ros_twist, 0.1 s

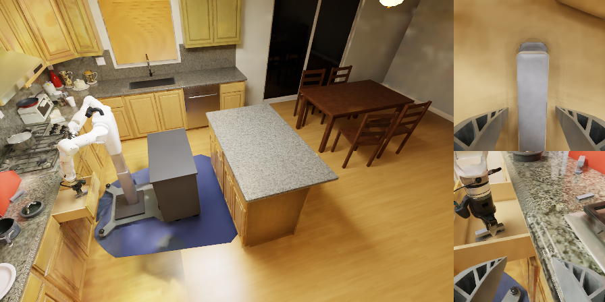R 376 34 60, 21 84 -50, 97 -24 0, 47. L 306 354 -175, 0 0 -100, -36 93 -1, 45. Camera -608 2021 1444, -22 -74 -64, -96 28 0

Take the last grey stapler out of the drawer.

right_twist: {linear: {x: 0.000, y: 0.000, z: 0.000}, angular: {x: 0.00, y: 0.00, z: 0.00}}
right_gripper: {position: 0.049}
left_twist: {linear: {x: 0.003, y: -0.004, z: -0.023}, angular: {x: 0.00, y: 0.00, z: 0.00}}
left_gripper: {position: 0.046}
